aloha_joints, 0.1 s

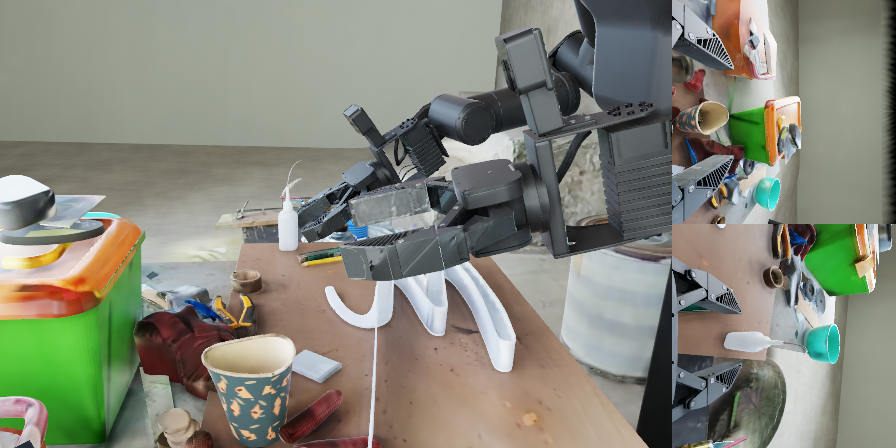R joints 33 -30 -2 -119 -26 22 -1, 400 -285 52, 83 18 -53, 21 -98 0, 69. L joints 45 18 5 -147 16 22 3, 378 228 224, 96 -13 -25, -14 -99 -1, 108. Camera 399 690 399, -6 -94 -33, -100 6 1
[0.789, 0.314, 0.090, -2.561, 0.276, 0.376, 0.060, 1.00, 0.575, -0.516, -0.036, -2.085, -0.456, 0.376, -0.021, 0.64]

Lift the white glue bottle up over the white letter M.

[0.790, 0.310, 0.091, -2.561, 0.277, 0.377, 0.057, 1.00, 0.519, -0.510, -0.009, -2.043, -0.450, 0.383, -0.019, 0.56]
